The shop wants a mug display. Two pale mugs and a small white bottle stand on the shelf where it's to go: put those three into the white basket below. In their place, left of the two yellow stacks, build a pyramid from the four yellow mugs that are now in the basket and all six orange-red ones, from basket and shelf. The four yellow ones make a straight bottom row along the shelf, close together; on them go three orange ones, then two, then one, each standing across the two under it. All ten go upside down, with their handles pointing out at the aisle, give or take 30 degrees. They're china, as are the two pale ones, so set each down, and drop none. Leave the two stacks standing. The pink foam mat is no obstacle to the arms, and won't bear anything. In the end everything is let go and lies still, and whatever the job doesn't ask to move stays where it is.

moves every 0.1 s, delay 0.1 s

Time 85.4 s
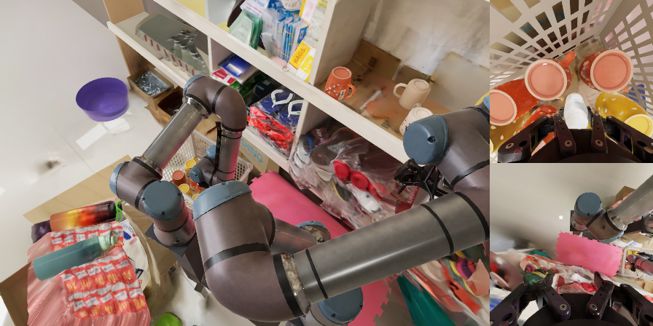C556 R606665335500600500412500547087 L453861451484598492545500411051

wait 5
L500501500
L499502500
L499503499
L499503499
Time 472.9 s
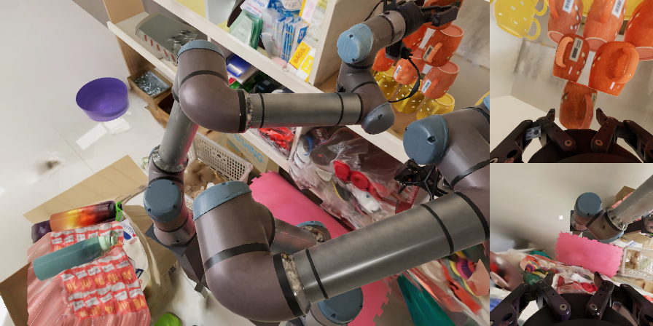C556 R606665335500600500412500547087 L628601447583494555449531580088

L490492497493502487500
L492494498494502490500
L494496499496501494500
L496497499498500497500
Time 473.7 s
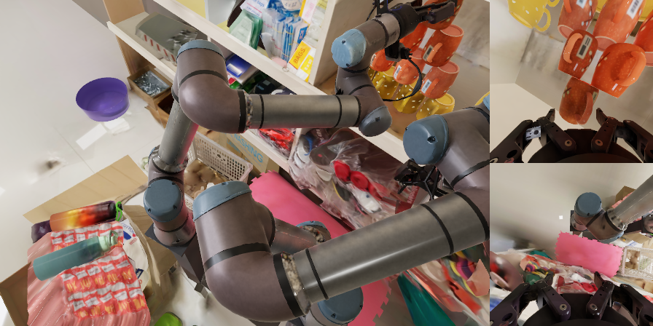C556 R606665335500600500412500547087 L626599447583488554455542579088

hold
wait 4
L497500494501500502500
L487499477502499506500
L470500454505498512500
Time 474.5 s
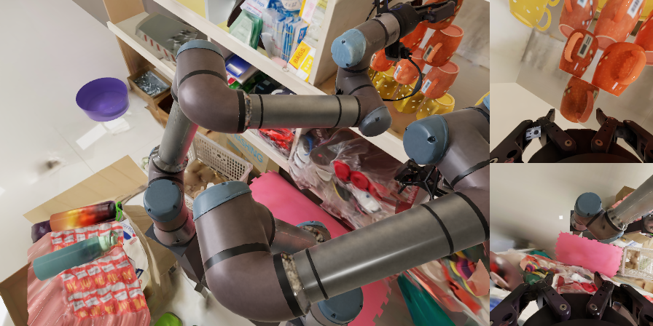C556 R606665335500600500412500547087 L626599446583488554455542579088

L449502432508497519500
L428507418512496525500
L411514414515495529500
L402521421517496529500
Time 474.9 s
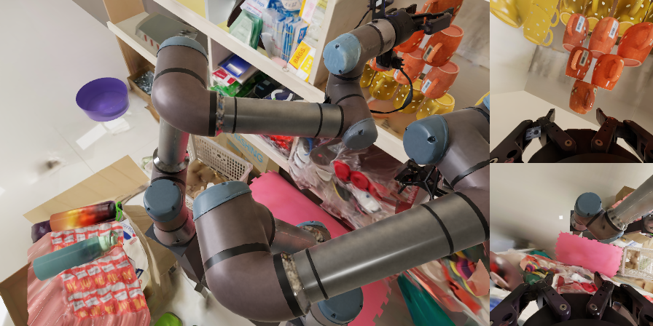C556 R606665335500600500412500547087 L618599434583495555449533579088

L406524436518496527500
L423522454515498521500
L447517472511499514500
L468511485506499509500
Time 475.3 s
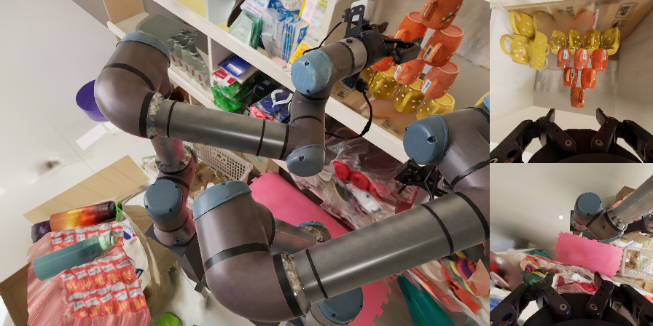C556 R606665335500600500412500547087 L594603414581507559441507580088

L484507493503500505500
L492504497
L497502499
hold
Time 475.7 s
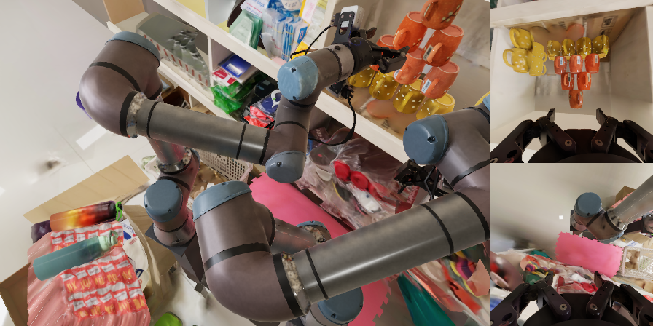C556 R606665335500600500412500547087 L588605411580510559440501580088

hold
hold
hold
hold
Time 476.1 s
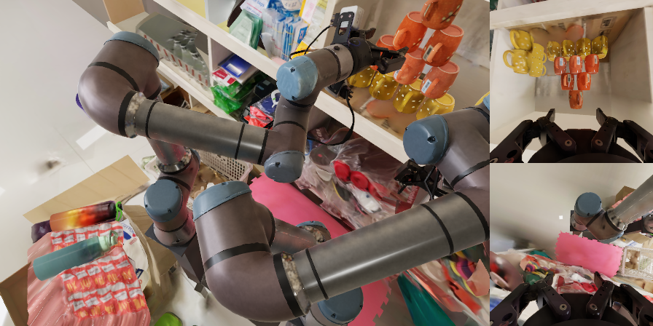C556 R606665335500600500412500547087 L588606411580510559441500580088

hold
hold
hold
hold
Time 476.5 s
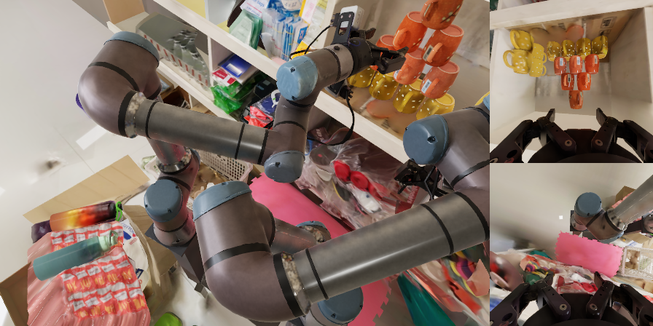C556 R606665335500600500412500547087 L588606411580510559441500580088

hold
hold
hold
hold
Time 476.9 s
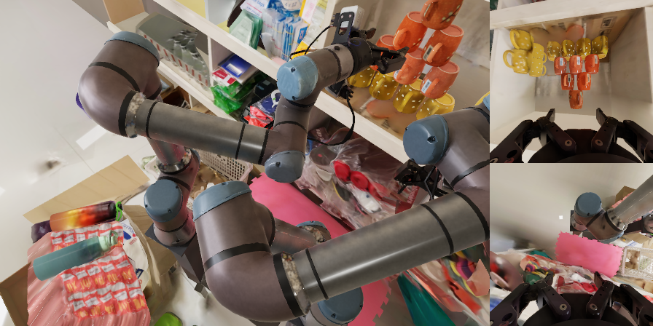C556 R606665335500600500412500547087 L588606411580510559441500580088

hold
hold
hold
hold
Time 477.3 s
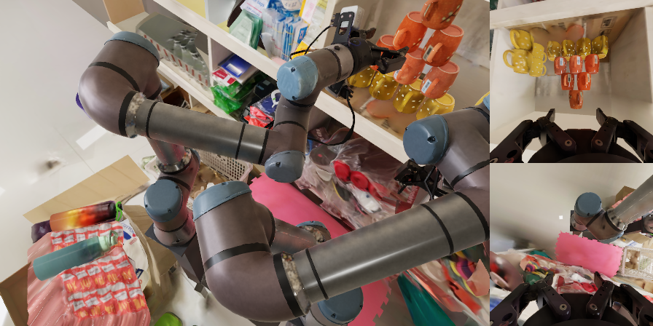C556 R606665335500600500412500547087 L588606411580510559441500580088

done
